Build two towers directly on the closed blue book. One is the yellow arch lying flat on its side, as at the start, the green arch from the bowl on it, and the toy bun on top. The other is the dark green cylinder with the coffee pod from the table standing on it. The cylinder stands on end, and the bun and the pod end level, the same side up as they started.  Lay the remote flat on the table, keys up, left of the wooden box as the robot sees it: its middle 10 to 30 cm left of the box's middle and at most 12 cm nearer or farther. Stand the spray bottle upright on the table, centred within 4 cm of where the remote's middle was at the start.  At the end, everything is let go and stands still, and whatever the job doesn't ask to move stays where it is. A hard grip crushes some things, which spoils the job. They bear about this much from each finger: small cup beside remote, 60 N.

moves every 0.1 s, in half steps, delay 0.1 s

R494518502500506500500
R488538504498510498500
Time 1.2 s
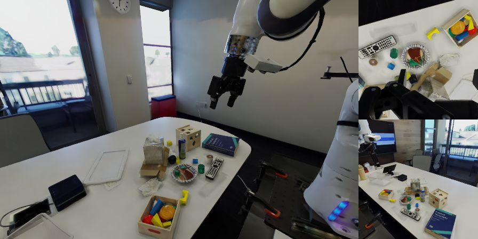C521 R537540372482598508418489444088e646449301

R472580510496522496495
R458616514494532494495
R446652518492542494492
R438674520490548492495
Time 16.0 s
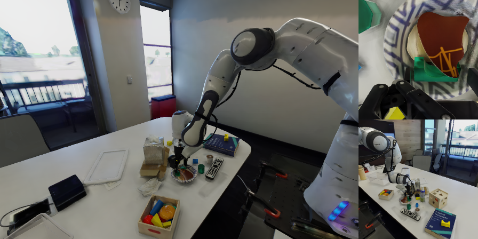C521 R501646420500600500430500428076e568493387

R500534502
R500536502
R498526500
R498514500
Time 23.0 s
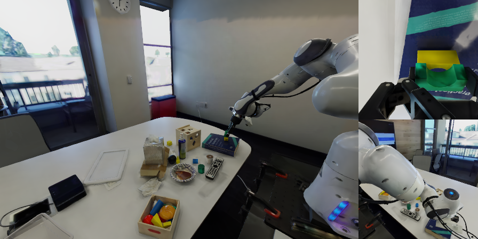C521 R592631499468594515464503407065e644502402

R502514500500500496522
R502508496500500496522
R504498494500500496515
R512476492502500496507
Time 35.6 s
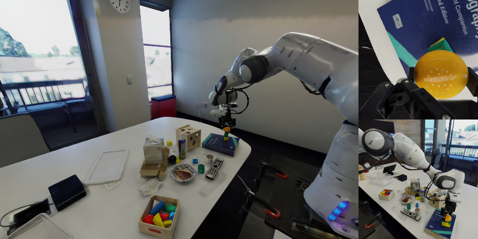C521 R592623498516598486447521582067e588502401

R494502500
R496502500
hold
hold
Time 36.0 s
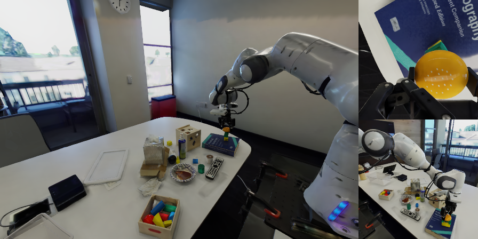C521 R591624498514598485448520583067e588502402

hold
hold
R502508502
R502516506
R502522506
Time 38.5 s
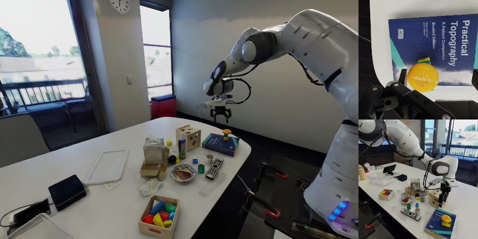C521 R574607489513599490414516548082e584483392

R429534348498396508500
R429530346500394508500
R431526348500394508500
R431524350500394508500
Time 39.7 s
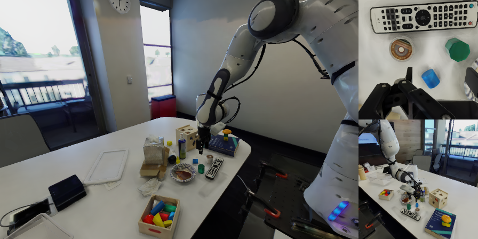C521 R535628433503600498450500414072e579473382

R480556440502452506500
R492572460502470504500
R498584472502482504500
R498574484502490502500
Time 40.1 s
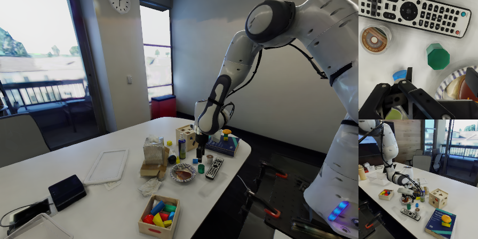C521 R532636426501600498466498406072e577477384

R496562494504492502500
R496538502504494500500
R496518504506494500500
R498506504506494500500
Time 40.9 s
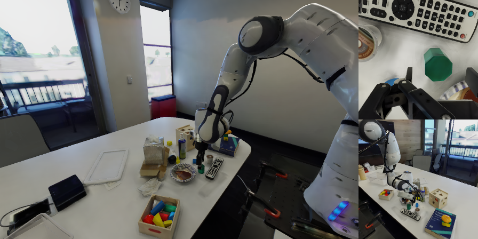C521 R531644426500600498468498405072e575483387

R506500494
R506500492
R506498494
R504498496
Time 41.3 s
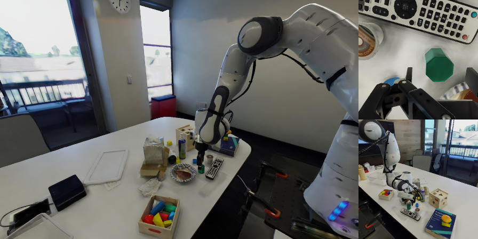C521 R531645426500600500470500405072e574483386

R502496498
R500496500
R500496500
R500496500
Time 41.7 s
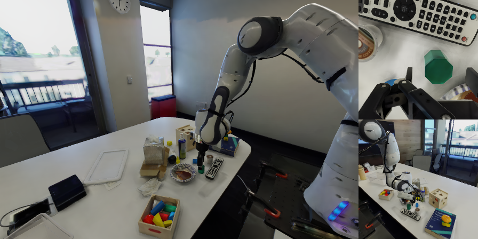C521 R532645426500600500470499405072e574483386

R500496500
R500496500
R500496500
R500496500
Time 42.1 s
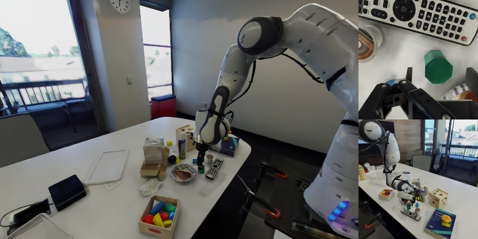C521 R532645426500600500469500405072e574483386

R500496500
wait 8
R496526504
R490554508
R490564506
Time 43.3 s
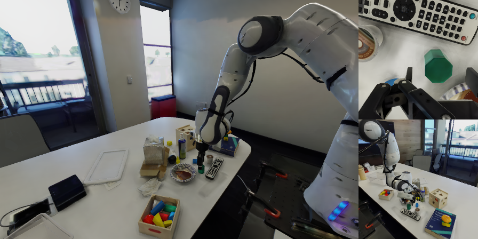C521 R532645425500600499469499405072e574484387

R488572508
R486560512502500500460
R486544516504500500460
R484532516504500502460
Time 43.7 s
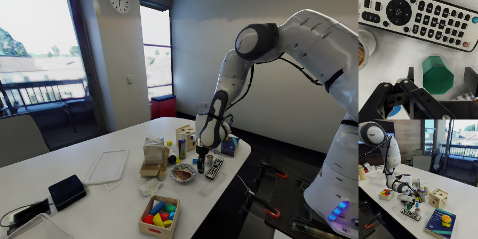C521 R532650424501600498469498405064e573487388

R486524516504500502460
R490514512504500502460
R494508506504500502460
R498488502502500500462
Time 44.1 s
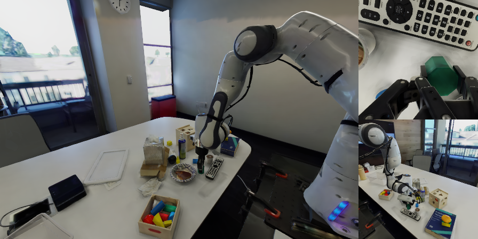C521 R532651425500600499469499405038e572488388

R500468498502500500462
R504426502502500500461
R506388502
R526364530
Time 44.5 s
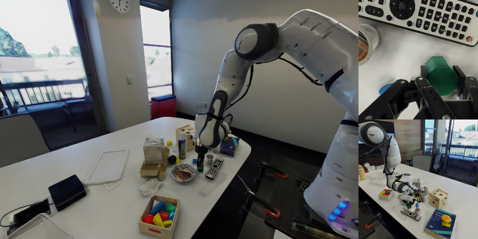C521 R531646427499600501469500405038e574484387

R546356556498504496490
R568388592498506496490
R582426618498504496490
R586464632498502496490
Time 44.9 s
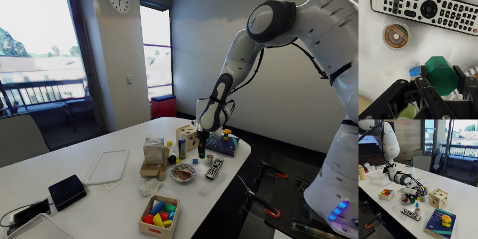C521 R538628440502600503464503407038e582474385

R581490642496502496490
R573502648496502496490
R567510654496502496490
R563516658498502498490
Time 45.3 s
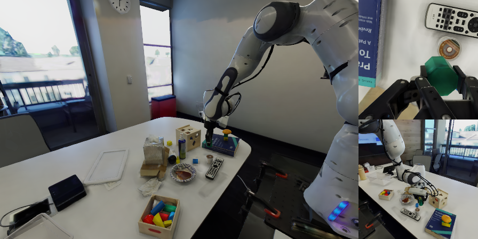C521 R550624458504600503461505408038e589474389

R561518660498502498490
R557520652498502498490
R551520644496502500490
R538530620496502500490
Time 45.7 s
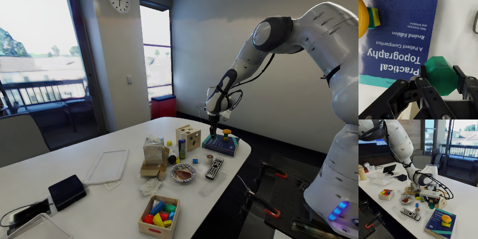C521 R563623482508600505458508410038e594483396

R528542602
R510562568496498504490
R498578542494498504490
R490576522494496504490
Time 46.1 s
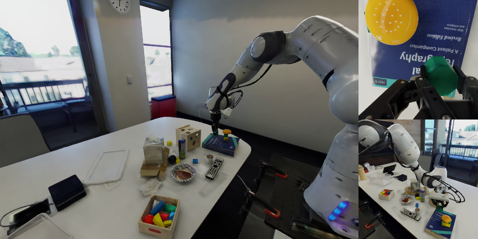C521 R568627494509599505456509411038e596491401

R488568512494496504490
R490546510496496506490
R490528510496496506490
R490516508496496506490
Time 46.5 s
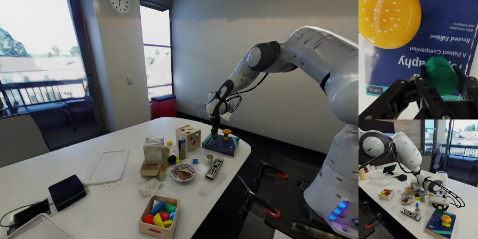C521 R568634494509599504456508411038e595498403

R490512508496496506490
R490512506496496506490
R492512502496496504490
R494512502496496504490
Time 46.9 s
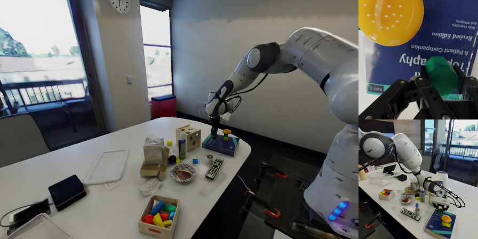C521 R567634495508600504456507410038e595499403

R496510500
R498506500
hold
hold
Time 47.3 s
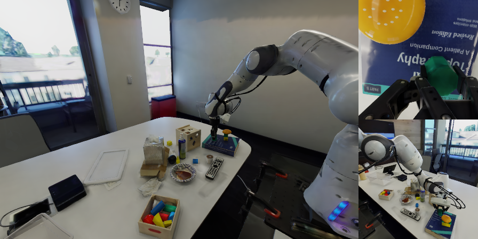C521 R567636495507600503457506410038e595500404

hold
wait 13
R498506506
R496514514
R494520516
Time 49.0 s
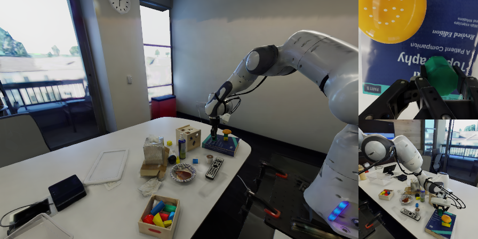C521 R567636495507600503457505410038e595501404

R492526518
R492532516
R492536516
R492536514
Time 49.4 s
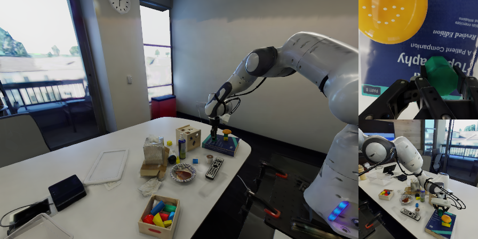C521 R567638495507600502457505410038e595502404

R492534516
R492530514
R494530512
R494524508502500500526
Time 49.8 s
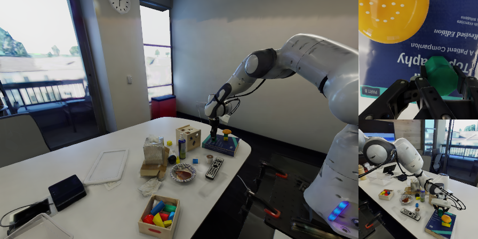C521 R567638496507600502457505410038e595504404

R496516504502500500526
R498508500502500500526
R498500496502500500519
R498480494502500500510
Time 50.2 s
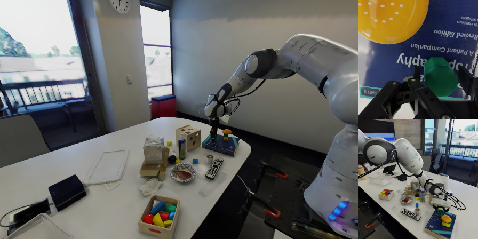C521 R567639496507600502457505410058e595503404

R496464494
R492426484
R488394474
R474406424500508502500
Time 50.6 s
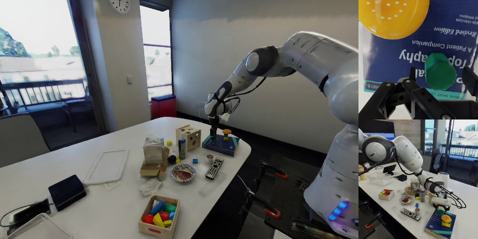C521 R566632496506600503458506410064e595498402

R462428376498518504500
R453468336496526504507
R447498320498528506507
R449512318500530506509
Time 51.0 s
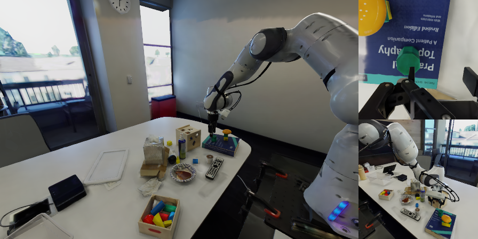C521 R558625479504600500451502413072e593485397

R453516324502530506500
R461518346502528506505
R470520368504528506500
R480532406504522504500
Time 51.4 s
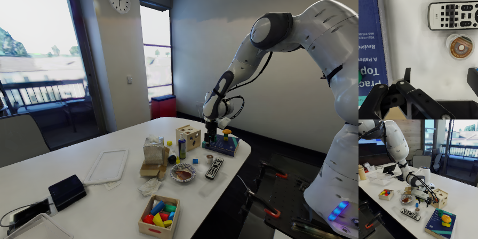C521 R550630455501600497441499420077e589478391

R488546436504516502500
R494558468506510502500
R498570492506508500500
R498566506508506500500
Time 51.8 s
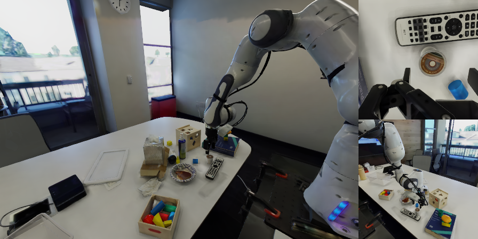C521 R549636445500600497437497422077e586479390

R498560514508506500500
R494542520508506500500
R490528524508504500500
R490516526508504500500
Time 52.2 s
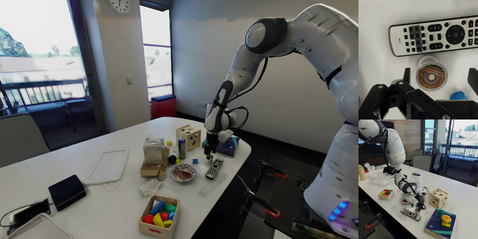C521 R550642443500600497437497423077e585482392

R490512526508504500500
R490512524506504500500
R492512522506504500500
R492512518506504500500
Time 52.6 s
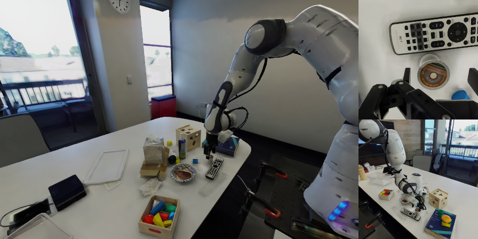C521 R550642445500600498436498423077e584483392

R494510512
R496508506
R500504502
hold
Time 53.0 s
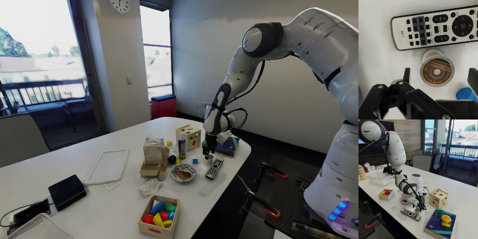C521 R549644447500600500435500424077e583485393

R502496500
R502496500
R500496498
R500496498
R502496498
R502496498
R502496498
R502496498
R502496498
R500496498
R502496498
R502496498
R500496498
R500496496
R500498496
R500498494
R500498494
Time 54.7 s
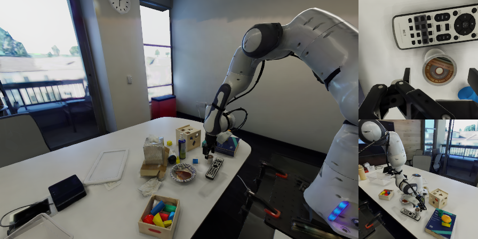C521 R549644447500600500435500424077e583486393

R500498494
R498522502
R494546508
R496554510
R494560512
R492550516500498500460
R492538518502498500460
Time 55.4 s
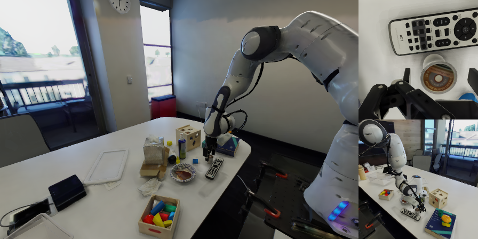C521 R549647446501600499435500424076e582487394

R490528520502498502460
R492524518502498502460
R492522518502498502460
R492522516502498502460
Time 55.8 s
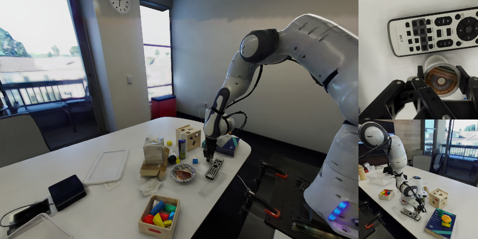C521 R549649446501600499435499424043e582489394

R496516508502498500460
R500508500502498500460
R498486498500498500460
R496464498
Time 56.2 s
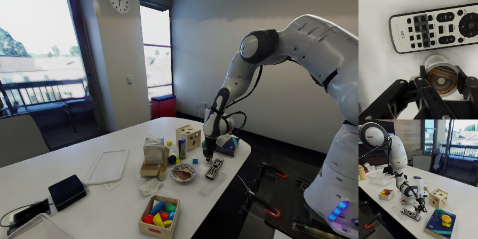C521 R549649447500600499435500424040e582489394

R492418514
R490374530
R514358570500498496490
R538360602500498494490
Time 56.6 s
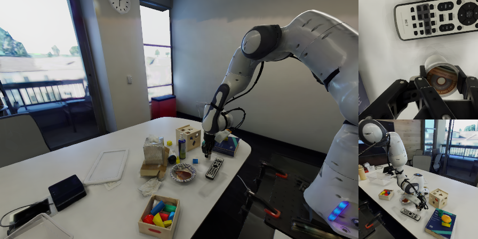C521 R546638453500600501435500424040e584484393

R562382632500498492490
R577408648500498490490
R579430652500498490490
R575442652502498490490
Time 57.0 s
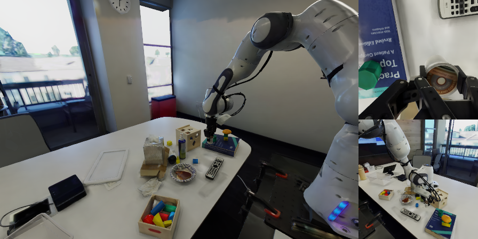C521 R556621473502600502434503425040e591479393

R561462638502498490490
R550478624502498490490
R532520588500496492490
R518554558500496492490
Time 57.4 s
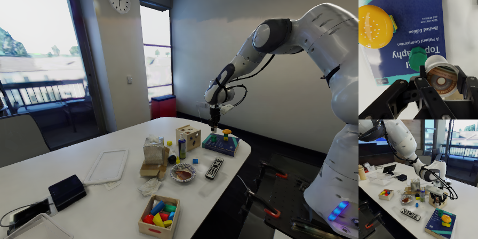C521 R565614491504600503434505425040e594483396

R508566532500496494490
R504566520500496494490
R502542516500496494490
R502520518502496494490
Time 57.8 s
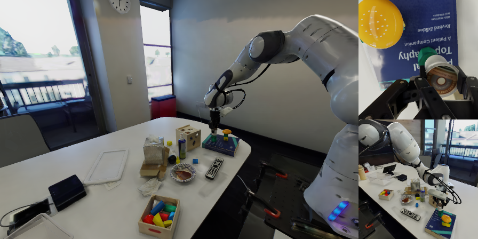C521 R565622493505600502434505425040e594489399

R502506516504496496490
R504500514504496496490
R504500510502498494490
R504500510502498494490
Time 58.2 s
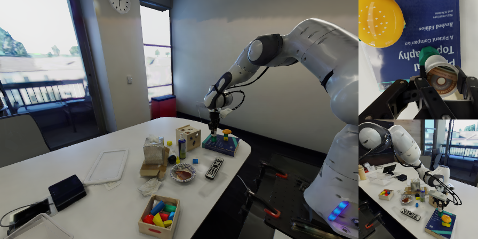C521 R565624494505600502435505425040e594492400

R506502508502498494490
R504504504
R502504502
R502502500
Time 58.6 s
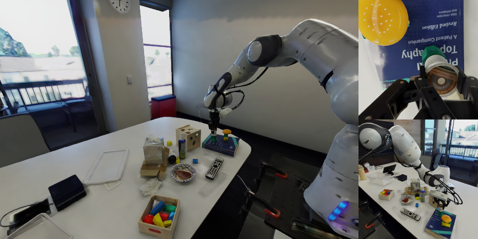C521 R566624495507600503436507424040e593492400

hold
hold
hold
hold
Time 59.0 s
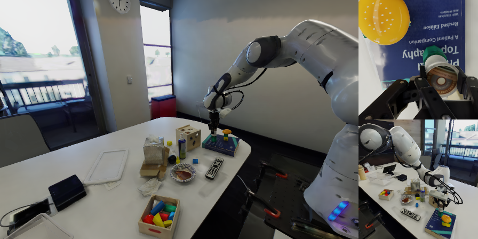C521 R566624496507600503436507423040e593493400

hold
hold
R500508500
R502518502
R502526504
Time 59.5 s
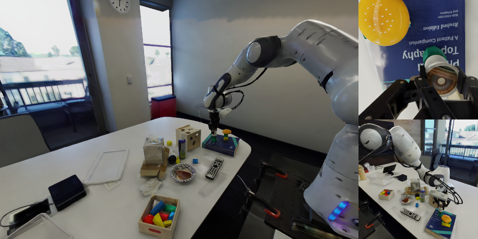C521 R566624495508600503436507424040e593493400

R500530504
R500524506
R498516506
R500514502502500502526
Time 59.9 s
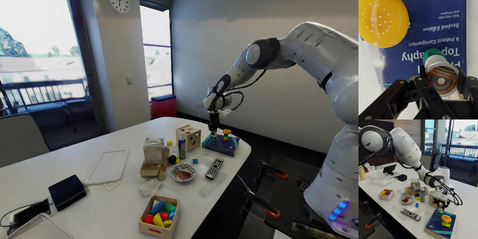C521 R566626496508600503436507424040e593494401

R500508500502500502526
R502504498500500502526
R502498496502500502519
R502478490502500502510
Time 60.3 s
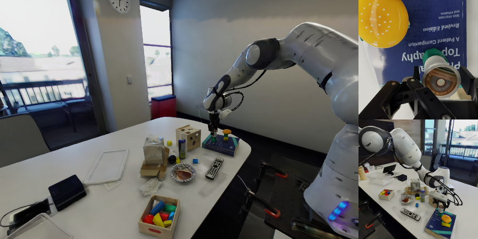C521 R566626495508600502436507424064e593494401

R502460484
R498424472502502502500
R494394456500506502500
R490414416500534504500
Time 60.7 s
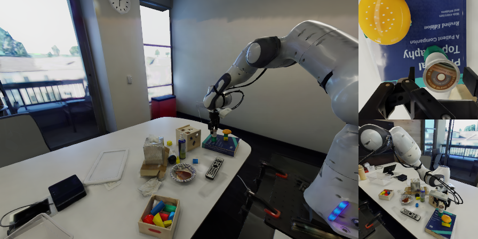C521 R565621496507600504435508424066e592490399

R486446380500560504500
R481494344498580506505
R479528328500590508505
R479544326502596508506
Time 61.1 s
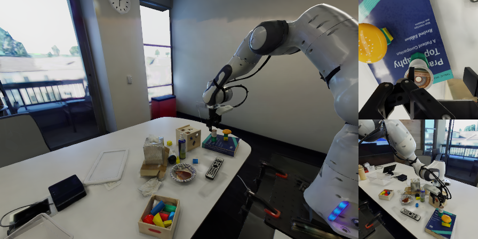C521 R562616484508600501417507445069e590481394

R481546328504598508500
R483542330506600508500
R485536332506600508500
R487532334506598508505
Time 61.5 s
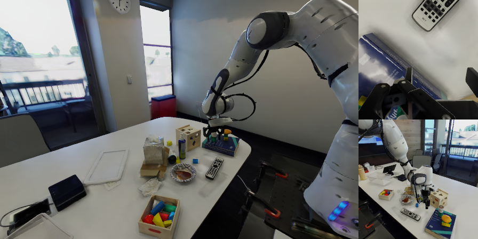C521 R557627458505600498400505496073e582477387

R489530336506596508505
R495530358506588508505
R500532380506580506500
R506538412504556506500
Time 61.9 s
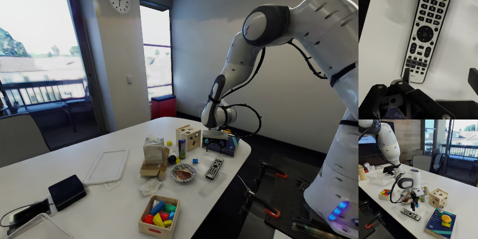C521 R553634440503600498407503536079e576475382

R506550436504536504500
R506562460504520504500
R508574476504512504500
R506566486502508504500
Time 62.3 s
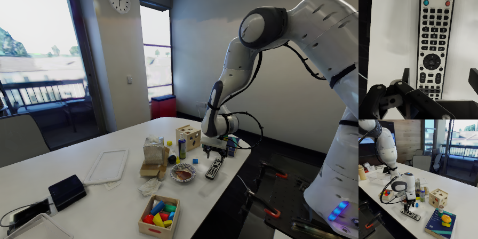C521 R554643430502600499414502552079e572479382

R502556496502508504500
R498534504502506504500
R494518506504506504500
R494506504504506506500
